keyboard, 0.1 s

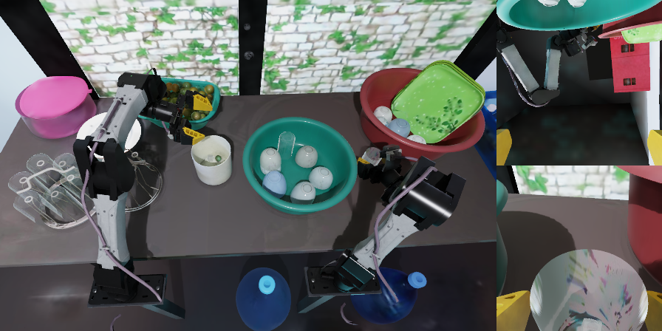R 427 779 541, -26 24 93, 96 0 27, 75. L -126 591 538, 96 23 -14, 17 -13 98, 93. Camera 854, 0 84 55, 100 0 0

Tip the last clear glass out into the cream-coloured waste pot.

R> a1 f1 x1
